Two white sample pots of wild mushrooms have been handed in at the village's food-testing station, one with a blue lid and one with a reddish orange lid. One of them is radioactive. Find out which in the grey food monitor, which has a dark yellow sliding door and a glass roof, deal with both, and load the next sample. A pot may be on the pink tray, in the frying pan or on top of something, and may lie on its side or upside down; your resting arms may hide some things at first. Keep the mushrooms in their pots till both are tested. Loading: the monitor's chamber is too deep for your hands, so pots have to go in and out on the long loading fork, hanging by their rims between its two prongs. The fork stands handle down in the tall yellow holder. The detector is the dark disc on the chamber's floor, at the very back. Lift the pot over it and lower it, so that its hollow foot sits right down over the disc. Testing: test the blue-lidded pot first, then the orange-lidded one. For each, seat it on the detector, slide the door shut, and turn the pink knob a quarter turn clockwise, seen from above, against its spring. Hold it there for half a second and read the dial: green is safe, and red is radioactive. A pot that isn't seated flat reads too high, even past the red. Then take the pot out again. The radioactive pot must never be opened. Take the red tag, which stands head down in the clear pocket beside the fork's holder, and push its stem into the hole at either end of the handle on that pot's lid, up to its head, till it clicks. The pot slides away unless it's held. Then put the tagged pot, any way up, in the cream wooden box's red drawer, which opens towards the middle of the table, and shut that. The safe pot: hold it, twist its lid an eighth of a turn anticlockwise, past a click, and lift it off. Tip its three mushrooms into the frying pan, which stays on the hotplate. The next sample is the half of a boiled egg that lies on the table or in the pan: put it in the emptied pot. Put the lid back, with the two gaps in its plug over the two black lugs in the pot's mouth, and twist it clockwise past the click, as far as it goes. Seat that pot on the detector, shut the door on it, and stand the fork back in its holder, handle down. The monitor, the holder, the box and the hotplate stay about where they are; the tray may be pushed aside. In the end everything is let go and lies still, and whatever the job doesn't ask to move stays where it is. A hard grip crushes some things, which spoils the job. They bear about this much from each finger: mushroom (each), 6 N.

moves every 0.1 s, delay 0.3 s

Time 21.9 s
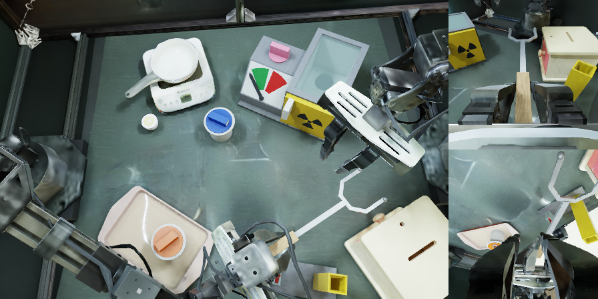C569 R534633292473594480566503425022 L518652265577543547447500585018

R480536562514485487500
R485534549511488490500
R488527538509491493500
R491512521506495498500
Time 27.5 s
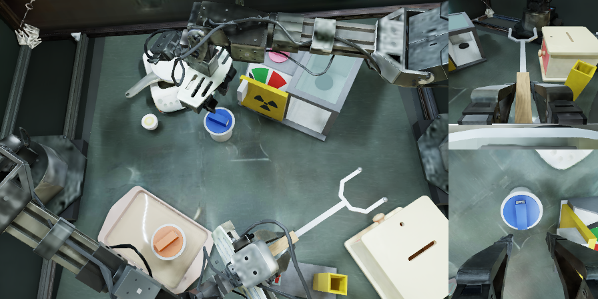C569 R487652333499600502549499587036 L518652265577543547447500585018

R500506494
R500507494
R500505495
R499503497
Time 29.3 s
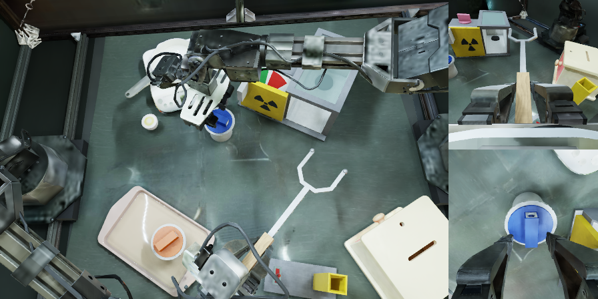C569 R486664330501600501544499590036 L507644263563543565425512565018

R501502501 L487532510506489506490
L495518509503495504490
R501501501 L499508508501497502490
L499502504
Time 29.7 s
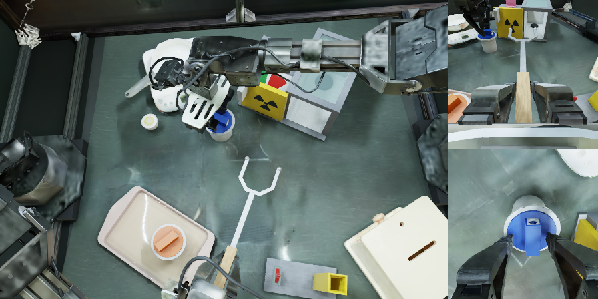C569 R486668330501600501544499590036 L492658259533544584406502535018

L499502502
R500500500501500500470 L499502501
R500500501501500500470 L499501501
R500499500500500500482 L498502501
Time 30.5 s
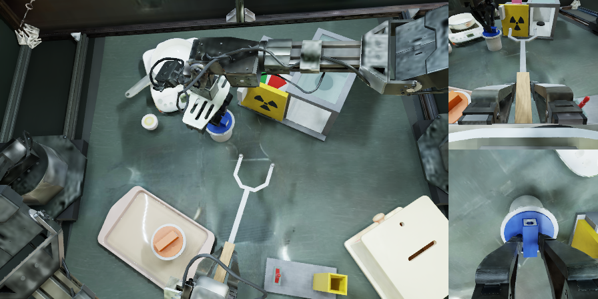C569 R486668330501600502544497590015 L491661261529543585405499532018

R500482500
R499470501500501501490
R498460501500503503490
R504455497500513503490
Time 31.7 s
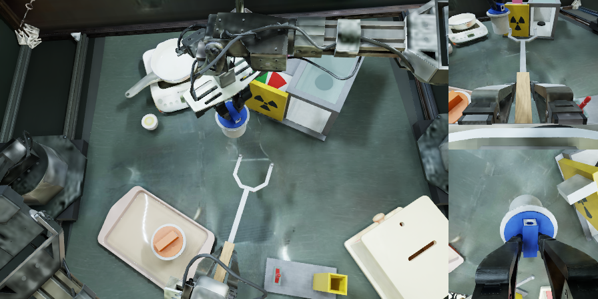C569 R494651326503600502583496556015 L491661261528543586405499532018

R525509483500541502490
R521513485500533502490
R516513489501525502490
R509507494500514501490
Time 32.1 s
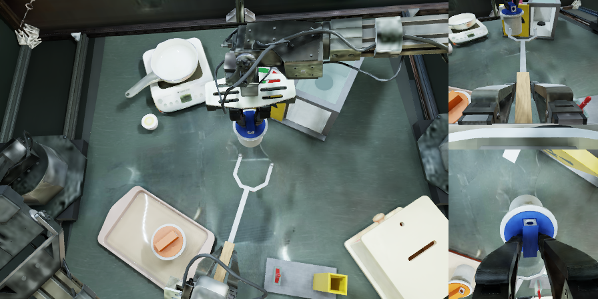C569 R504652319503600501600497497015 L491662261528543586405499532018

R504501498500505501490
R502498500
R501496500
R500496501
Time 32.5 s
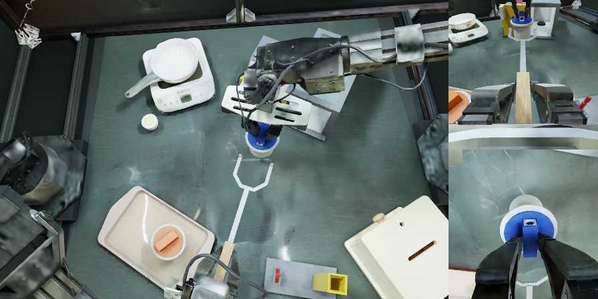C569 R509656316502600501595498470015 L491662261528543586405499532018

R501496501
R501497501
hold
hold
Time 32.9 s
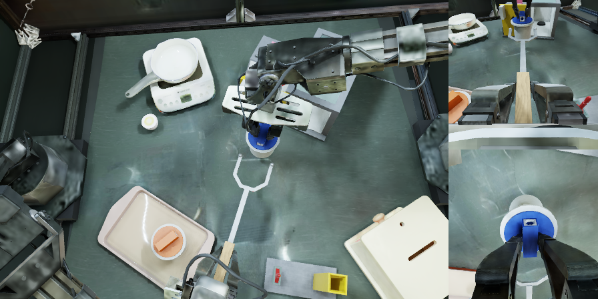C569 R509656316502600500595499470015 L491662261528543586405499532018

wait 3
L501500504
L503500507
L505501516
L507500524499500500490
L507498526
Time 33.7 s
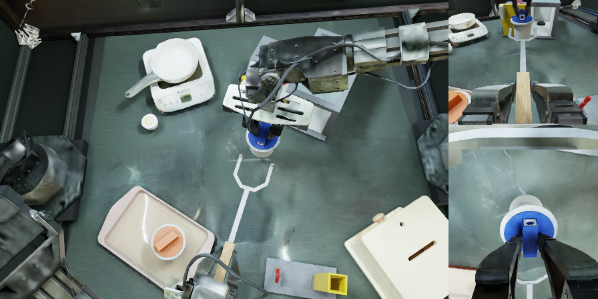C569 R509656316501600501595499469015 L491662261528543585405499532018

L507495526
L506494522
L506495520
L505495519
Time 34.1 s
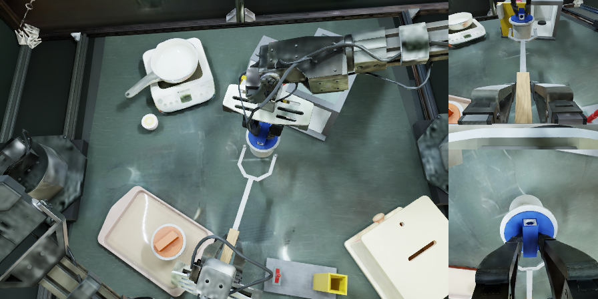C569 R509656316501600501595499469015 L493663267528544585405498532018

L505495519
L504495516
L503495512
L501495508
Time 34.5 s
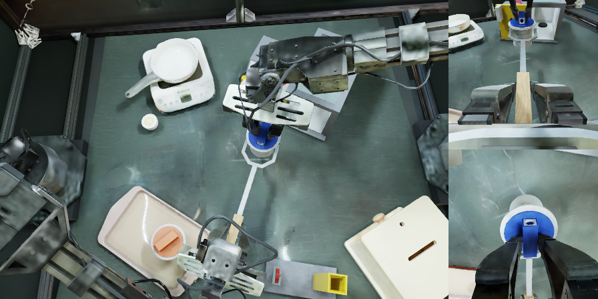C569 R509656316501600501595499469015 L495663274528544585405499532018

L500496504
L499496503
L499496502
L499496502
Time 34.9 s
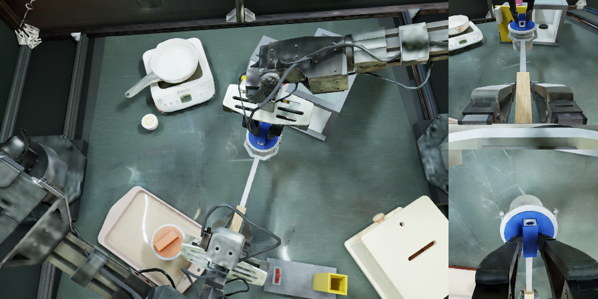C569 R509656316501600501595499469015 L497663278528544585405499532018

L499496503
L499497502
L499498501
L500498501
hold
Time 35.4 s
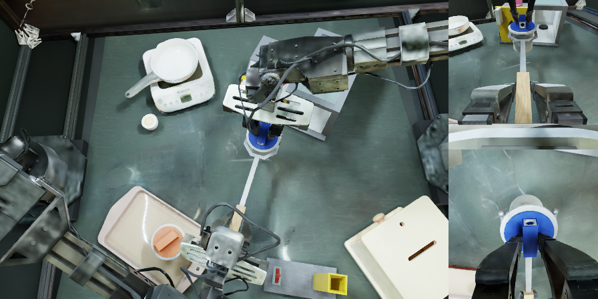C569 R509656316501600501595499469015 L497663278528544585405499532018

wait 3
L500500500
L501499501
L502496502
L502494503
L502494502
L501497501
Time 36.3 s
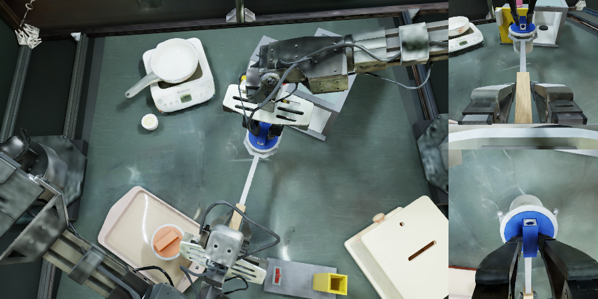C569 R509656316501600501595499469015 L496662279528544585405500532018

hold
hold
R500500500500501500522
R499500501500501500522
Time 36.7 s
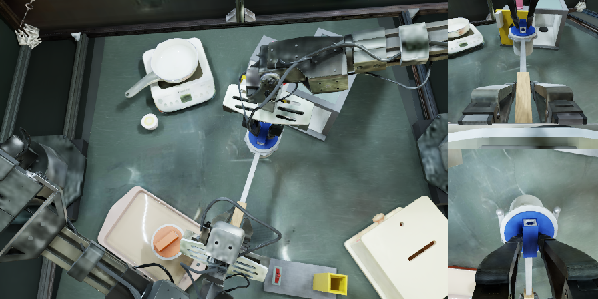C569 R509656316501600501595499469015 L497661280528544585405500532018

R500500501501500500516
hold
hold
hold
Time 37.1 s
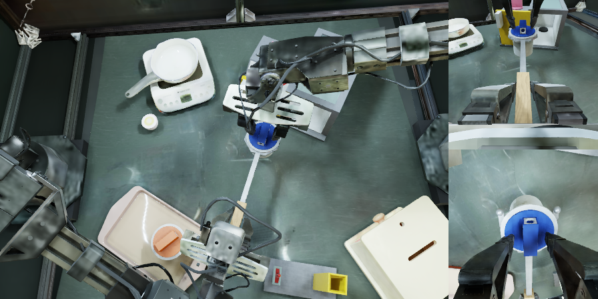C569 R509656316501600501595499469034 L497661280528544585405500532018

hold
R500496499
R500492499
R498478504
R494464508500501501500
R489460523502504501486 L516506507500505500490
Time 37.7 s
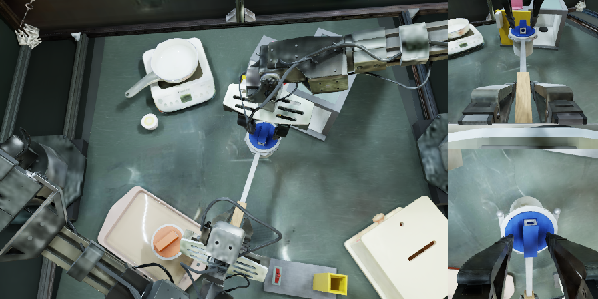C569 R510655316502600501595499469036 L497661280528544585405499532018

R484461538503507500486 L532514514500510500490
R479484554505510499492 L538518518500512500490
R477507564505511497500 L534522520501511501490
R481522554504509497500 L520519512501507502490
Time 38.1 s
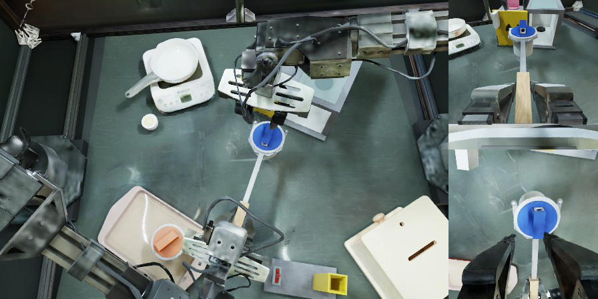C569 R507644319501600502594499467027 L500661280532545583407500536018

R486526542503507498500 L507514505501504502490
R491519523502503499500 L501511501502502502490
R494511511 L499510499
R496506504 L499509499
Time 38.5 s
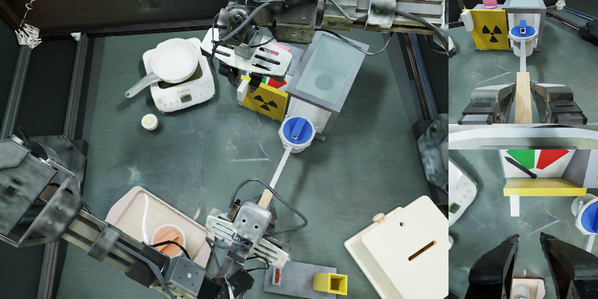C569 R500644338504600507590500456023 L510664286541545579411502545018

R498505502 L499510499
R498504502 L499508499
R497504502 L499505499
R498503502 L500502499
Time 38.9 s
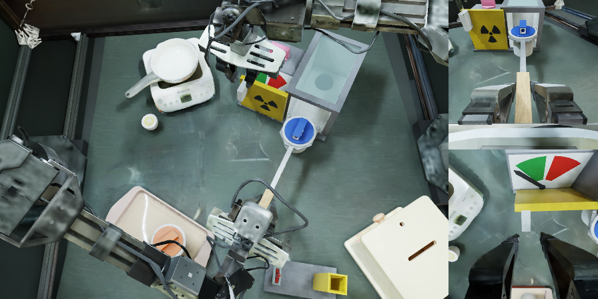C569 R499647341504600508589500455023 L510665286541545579411501546018

R499501501
hold
hold
L501500502
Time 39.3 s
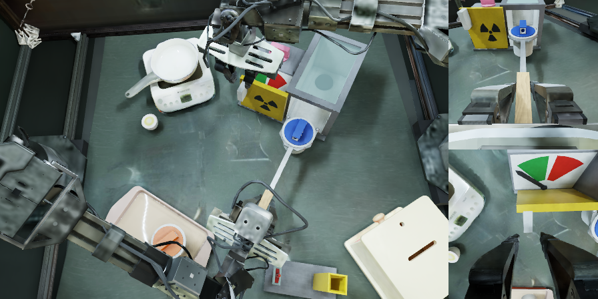C569 R498648341504600509589500455023 L510666286541545579411500546018

L503500505
L508500514
L512500522
L517501534
L519501541
L520499542
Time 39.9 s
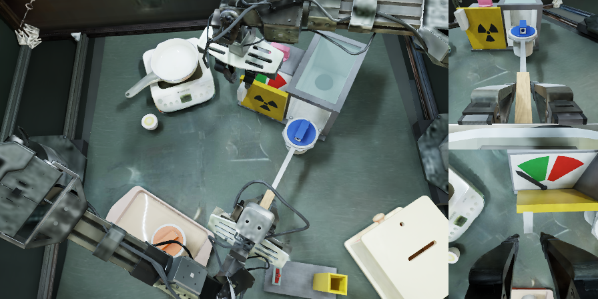C569 R498648342505600509589500455023 L512666287543545579412500548018

L521498541
L521495539
L522494537
L523491536
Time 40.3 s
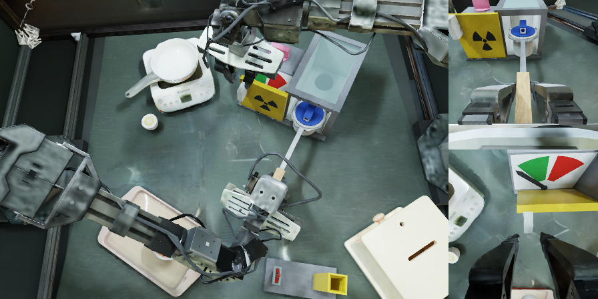C569 R498648342505600509589500455023 L517667300542545579412499547018

L522491535
L521492533
L520493531
L518496527
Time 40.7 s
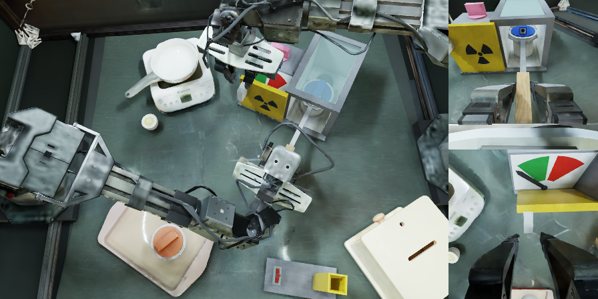C569 R498648342505600509589500455023 L523667312541545579412498547018

L516497525
L513497519
L511496515
L509495508500500497490
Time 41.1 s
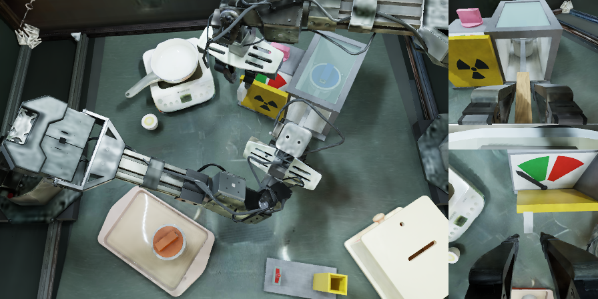C569 R498648342505600509589500455023 L528667322541545579412498547018

L506495505
L505494503
L504494503
L504494504499499497490
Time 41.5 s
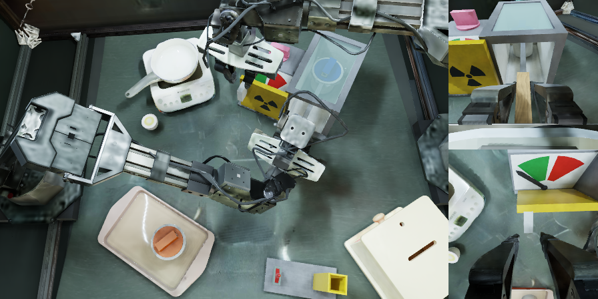C569 R498648342505600509589500455023 L530668325541545579412497547018

L504494504499499497490
L503495503
L503496502
L502496502
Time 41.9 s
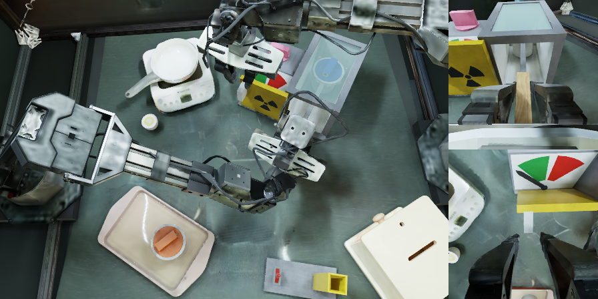C569 R498648342505600509589500455023 L530668325542544579412498548018

L501498501
L500498500
hold
L501498499
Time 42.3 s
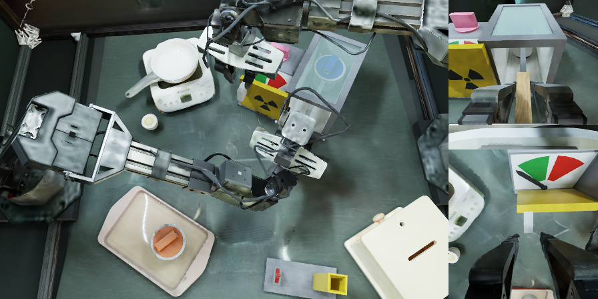C569 R498648342505600509589500455023 L531667326542544579412499547018

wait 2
L500500500
L501501501499500501490
L500502501
L500503502
L500503502
L500503501
L499505502
L499505502
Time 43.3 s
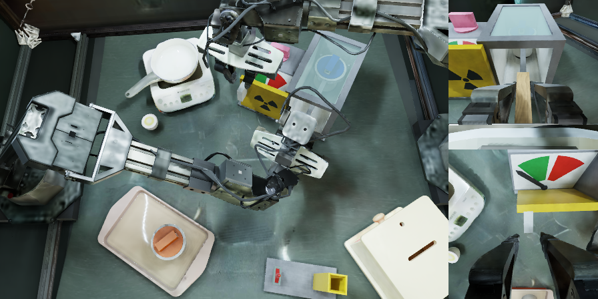C569 R498648341505600509589500455023 L531667326542545579412500547018

L499509502
L499513502
L498520502
L499522501
L498522502
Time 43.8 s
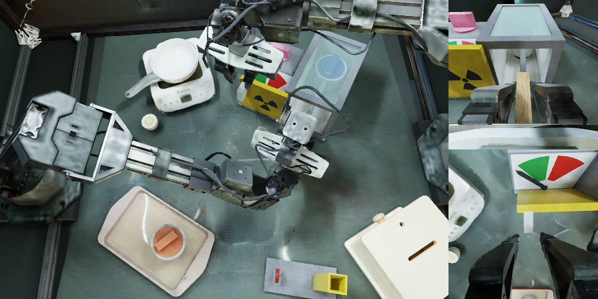C569 R498648341505600509589500455023 L531667326542545579412501547018

L498521501
L498515500
L498511501
L498508501
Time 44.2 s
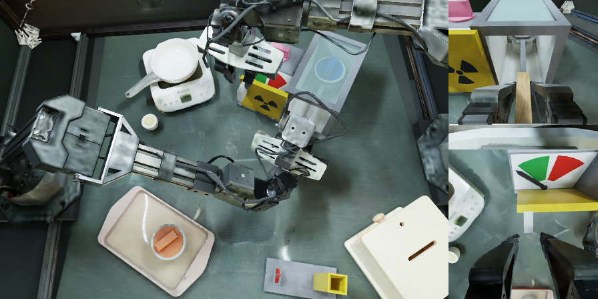C569 R498648341505600509589500455023 L532671327542545579412501547018

L498508500
L493507492
L488506483
L483505472
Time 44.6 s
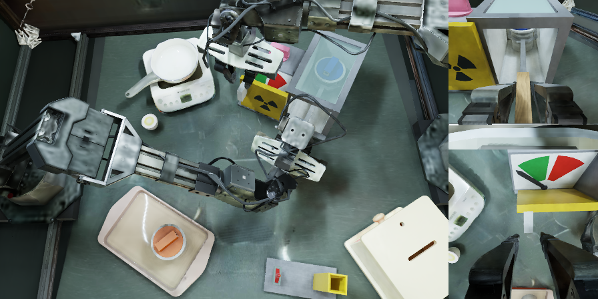C569 R498648341505600509589500455023 L532674327542545579412501547018

L479504461
L474499453
L472495449
L468494445
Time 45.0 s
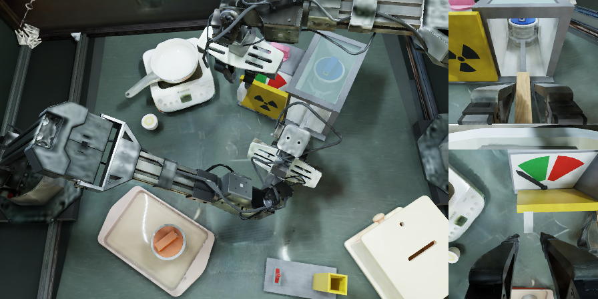C569 R498648342505600509589500455023 L529676322541545579411500546018

L466494444
L465495443
L465494443
L469495454
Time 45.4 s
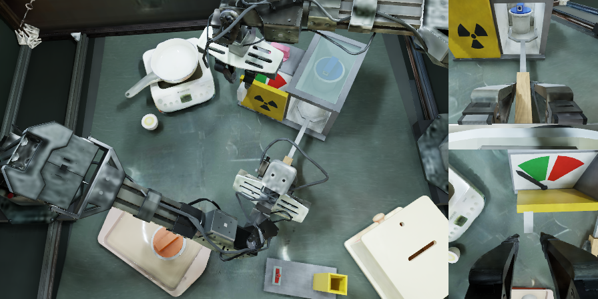C569 R498648342505600509589500455023 L521675304542545579412500547018

L473496464
L483497481
L490498495
L494498501
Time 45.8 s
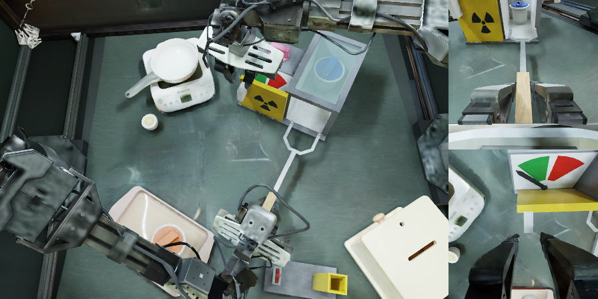C569 R498648342505600509589500455023 L512673285543545579412500548018

L495498501
L496498502
L495499502
L496499501
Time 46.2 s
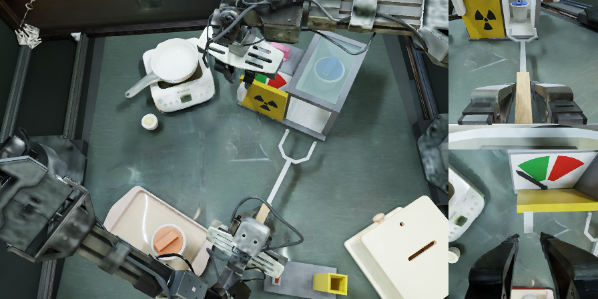C569 R498648342505600509589500455023 L509673282542545579412500547018

L497500501
hold
hold
hold
hold
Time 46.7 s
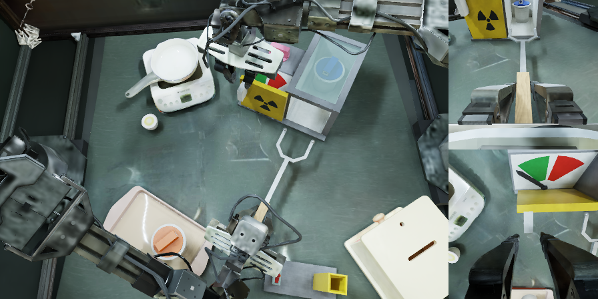C569 R498648342505600509589500455023 L509673282542545579412499547018

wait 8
R500504501
R500508502
R501517501
R503526503499501500500
R508528500
R512526498
